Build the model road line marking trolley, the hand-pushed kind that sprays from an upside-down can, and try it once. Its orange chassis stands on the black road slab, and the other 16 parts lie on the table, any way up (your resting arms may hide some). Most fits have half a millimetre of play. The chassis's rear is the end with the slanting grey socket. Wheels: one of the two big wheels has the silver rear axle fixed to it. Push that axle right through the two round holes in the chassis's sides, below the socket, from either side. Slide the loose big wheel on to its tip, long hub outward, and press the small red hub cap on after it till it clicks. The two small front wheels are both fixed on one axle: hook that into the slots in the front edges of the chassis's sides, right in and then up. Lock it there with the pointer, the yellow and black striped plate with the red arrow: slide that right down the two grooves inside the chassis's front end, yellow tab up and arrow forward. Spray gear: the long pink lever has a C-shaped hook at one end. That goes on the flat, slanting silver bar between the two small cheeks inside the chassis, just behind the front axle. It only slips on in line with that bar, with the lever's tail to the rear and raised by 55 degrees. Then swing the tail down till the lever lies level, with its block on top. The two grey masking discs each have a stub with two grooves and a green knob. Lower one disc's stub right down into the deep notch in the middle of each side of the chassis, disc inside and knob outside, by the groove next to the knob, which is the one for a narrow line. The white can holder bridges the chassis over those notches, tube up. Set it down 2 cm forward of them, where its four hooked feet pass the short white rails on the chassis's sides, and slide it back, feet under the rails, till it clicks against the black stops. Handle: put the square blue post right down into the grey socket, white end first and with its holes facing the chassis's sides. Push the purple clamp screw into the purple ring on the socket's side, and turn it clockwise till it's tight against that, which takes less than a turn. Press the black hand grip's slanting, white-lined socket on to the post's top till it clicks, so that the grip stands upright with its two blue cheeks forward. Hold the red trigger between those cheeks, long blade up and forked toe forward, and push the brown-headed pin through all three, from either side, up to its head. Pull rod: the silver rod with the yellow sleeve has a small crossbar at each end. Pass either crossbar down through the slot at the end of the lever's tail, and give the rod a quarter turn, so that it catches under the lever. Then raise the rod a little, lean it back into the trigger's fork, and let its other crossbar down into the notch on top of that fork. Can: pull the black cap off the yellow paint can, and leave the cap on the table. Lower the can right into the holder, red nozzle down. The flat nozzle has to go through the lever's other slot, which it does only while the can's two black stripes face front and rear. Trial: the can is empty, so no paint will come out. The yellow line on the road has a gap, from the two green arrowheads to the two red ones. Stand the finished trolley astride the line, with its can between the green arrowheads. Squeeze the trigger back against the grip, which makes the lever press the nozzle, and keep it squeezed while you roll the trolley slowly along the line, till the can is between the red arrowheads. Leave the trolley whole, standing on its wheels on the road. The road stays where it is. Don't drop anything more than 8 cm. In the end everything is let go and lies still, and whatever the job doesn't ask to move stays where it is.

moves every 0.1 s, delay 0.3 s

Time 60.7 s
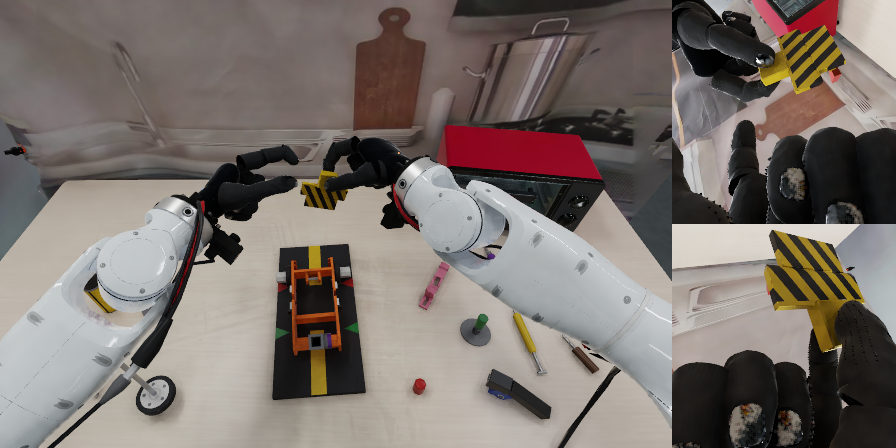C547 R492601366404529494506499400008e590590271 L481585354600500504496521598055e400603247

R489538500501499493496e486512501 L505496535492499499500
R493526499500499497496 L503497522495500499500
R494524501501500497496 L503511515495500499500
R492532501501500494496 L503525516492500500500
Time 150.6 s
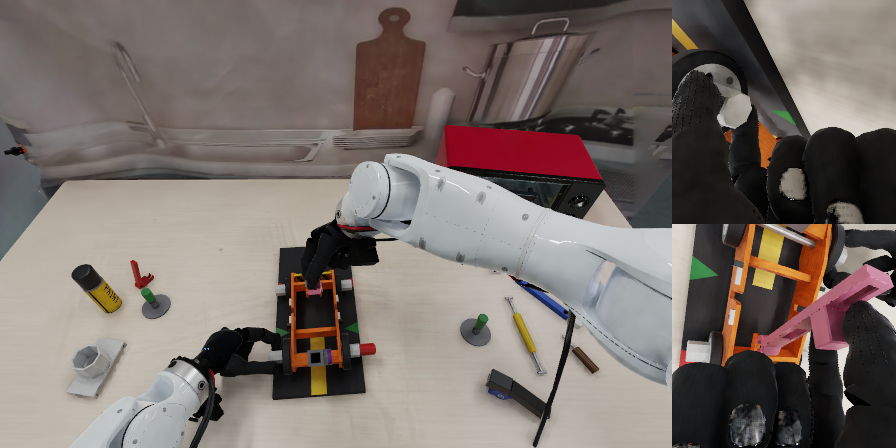C547 R484636340434541437505418442011e572573290 L468665319587549494493525597017e408610212

hold
R497501500498500501492
R495502500496500501492
R493503499495499501493
R496503499497499501493
R498502499
R499501498
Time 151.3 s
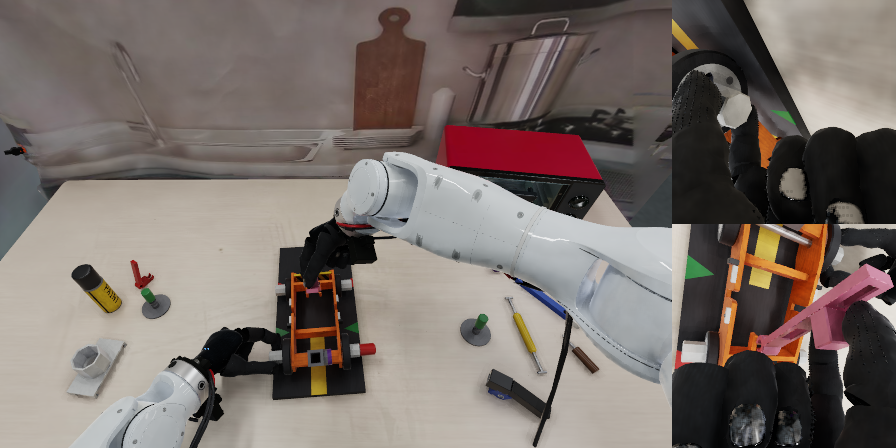C547 R483636340434539436505417445011e571573291 L468665319587549494493525597017e408610212

R499501498
R499501498
R499501498
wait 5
R500500499
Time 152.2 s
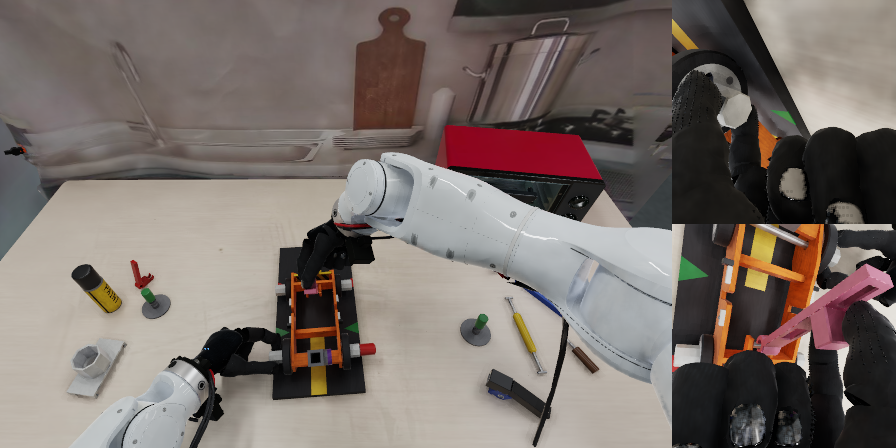C547 R482637340434537435506416446011e569574291 L468665319587549494493525597017e408610212

R500502499
R500503499
R500504499
R500505499
R500506499
R501506499
R501504500
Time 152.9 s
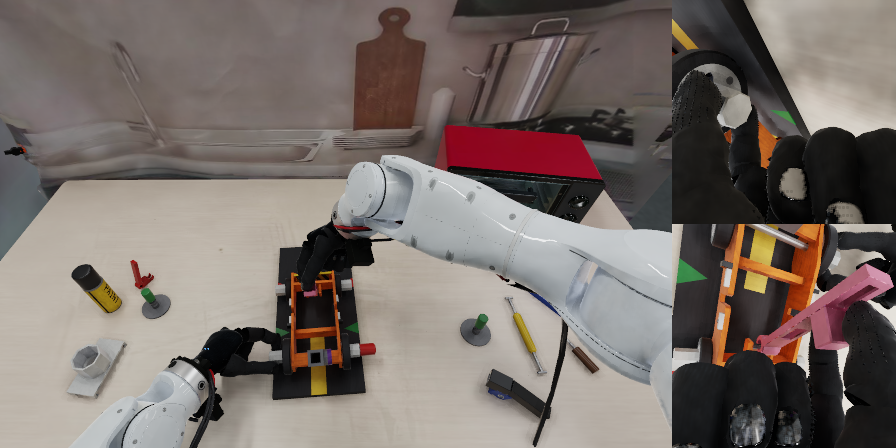C547 R482638340434536434507416447011e569574291 L468665319587549494493525597017e408610212

R501503501
R501503501
R502503500
R502503500
